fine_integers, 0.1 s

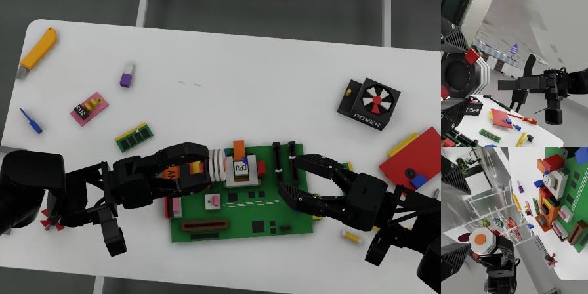R 388 -60 224, 33 92 -22, -82 39 42, 67. L 392 89 224, 35 -94 1, -37 -15 -92, 60. Camera 128 38 1158, 31 3 -95, 10 -99 0
38830,-5966,22370,-7483,18034,11611,6701,39186,8937,22358,8237,-20274,21988,6002

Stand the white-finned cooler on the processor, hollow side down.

38498,-5744,22835,-7952,16931,12543,6768,38631,6319,23110,7879,-18668,23069,4839
